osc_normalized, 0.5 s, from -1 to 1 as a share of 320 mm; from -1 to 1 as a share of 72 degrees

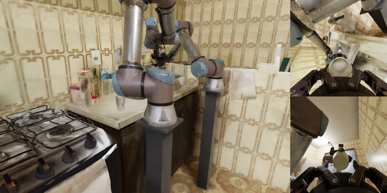R 433 -257 495, -34 74 58, 92 40 3, 87. L 423 -229 516, 30 -76 -58, -22 53 -82, 77. Camera -404 1016 546, 59 -76 -28, -79 -61 0

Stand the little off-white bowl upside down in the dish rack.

[-0.009, 0.023, 0.016, -0.001, 0.002, 0.000, -0.08, 0.000, 0.000, -0.001, 0.000, 0.000, 0.000, 0.16]
